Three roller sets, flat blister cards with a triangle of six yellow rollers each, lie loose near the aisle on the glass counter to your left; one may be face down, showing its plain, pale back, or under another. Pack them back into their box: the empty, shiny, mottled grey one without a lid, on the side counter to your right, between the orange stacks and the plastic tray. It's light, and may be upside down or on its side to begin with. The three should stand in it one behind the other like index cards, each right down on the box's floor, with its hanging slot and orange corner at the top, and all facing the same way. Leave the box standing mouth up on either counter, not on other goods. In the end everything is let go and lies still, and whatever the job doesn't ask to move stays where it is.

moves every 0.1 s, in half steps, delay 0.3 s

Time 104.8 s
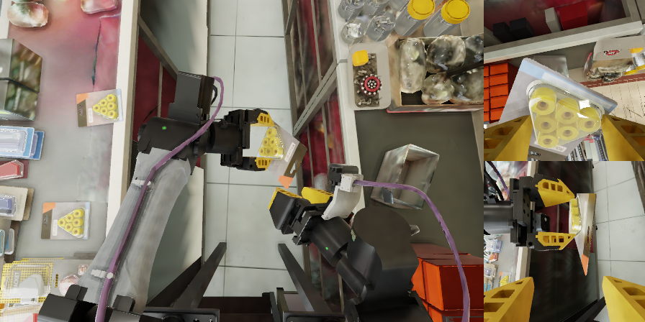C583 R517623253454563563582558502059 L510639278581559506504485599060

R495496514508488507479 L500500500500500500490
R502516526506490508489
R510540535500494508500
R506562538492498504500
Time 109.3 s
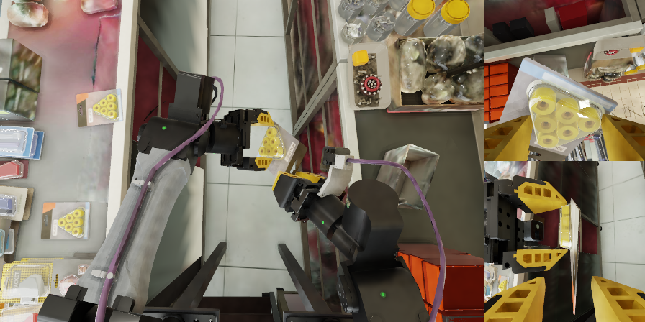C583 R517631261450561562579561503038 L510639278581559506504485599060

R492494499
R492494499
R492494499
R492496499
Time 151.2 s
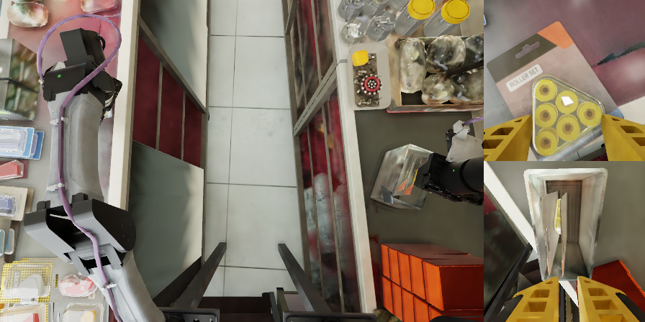C583 R592650256500600496592499462013 L404663309449584518539504592059

R496482504506500498500 L506484504
R496482504506500498500 L508498503
R496482504506500498500 L508504503
R496482504 L508504501
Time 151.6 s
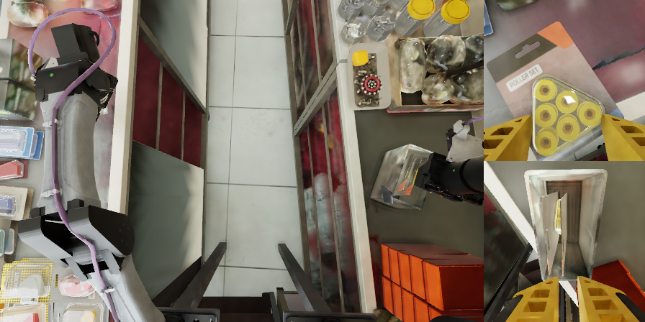C583 R592650256500600496592499462013 L403658310449583521539501592059

R498488504 L508506501
R498494502 L508506501
L508506501
L508506501
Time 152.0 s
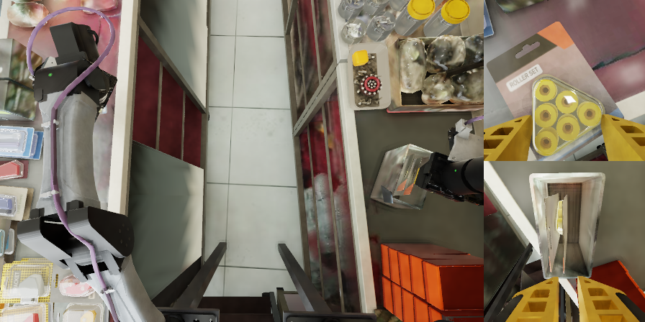C583 R591648257501600498593499462013 L403658310449583521539500592059

R478504499503490510540 L532496526508528496490
R458506497505480520540 L557488549516554493490
R438498498510468527526 L586476535517584491490
R422488499516458531506 L604460526522602493490
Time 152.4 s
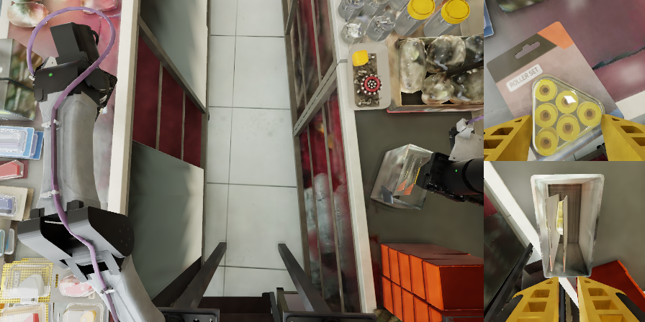C583 R591648257501600499592499462022 L404658310449583522540501592059

R414480503520452533500 L615452509526614498490
R408476504522450535500 L615446511532618502490
R408476504524450535500 L617452511537620508490
R406478502524450537500 L619458511539622514490
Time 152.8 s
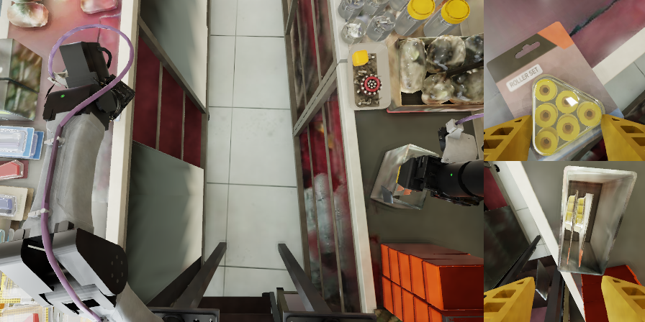C583 R585646257493600503596508474057 L416658306464586536568497573059

R406478500524450537500 L621460506545622519490
R406476502526450536500 L620456502550622523490
R408474504528450534500 L620450501558618526490
R408472504528450532500 L620444501564618528490
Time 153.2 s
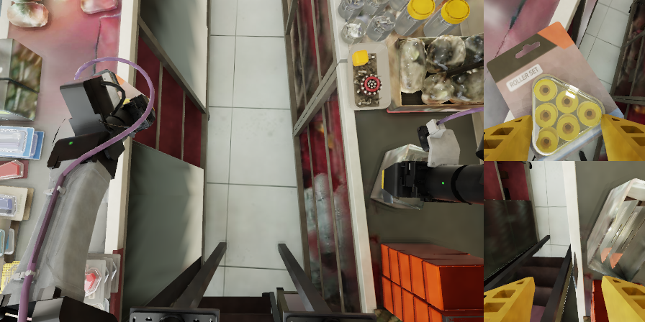C583 R573641258479597512598522497057 L432654299489582557596493528059

R410470506532450532500 L620442497570614532490
R412468507532452532500 L620442493576614533490
R414468507534452530500 L619442487580610535490
R414466509536454530500 L619440483584608535490
